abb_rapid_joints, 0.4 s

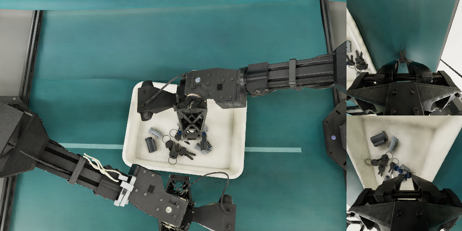R joints -6 25 6 1 58 -8, 51 -30 36, 1 1 -100, 100 1 1, 28. L joints -21 36 -11 0 65 -15, -180 5 26, -1 0 -100, -99 11 1, 21. Camera -179 -3 797, 29 2 -96, 2 -100 -2
T_ROB_R: MoveAbsJ [-6.1,24.8,6.5,0.8,57.9,-8.0], vmax, fine, tool0;
T_ROB_R: g_MoveTo 28.2;
T_ROB_L: MoveAbsJ [-21.0,35.5,-10.5,-0.1,64.7,-14.7], vmax, fine, tool0;
T_ROB_L: g_MoveTo 20.7;

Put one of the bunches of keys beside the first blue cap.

T_ROB_R: MoveAbsJ [-6.0,26.1,6.9,0.8,57.9,-8.1], vmax, fine, tool0;
T_ROB_R: g_MoveTo 21.7;
T_ROB_L: MoveAbsJ [-21.1,36.6,-10.1,0.2,64.6,-14.7], vmax, fine, tool0;
T_ROB_L: g_MoveTo 35.7;
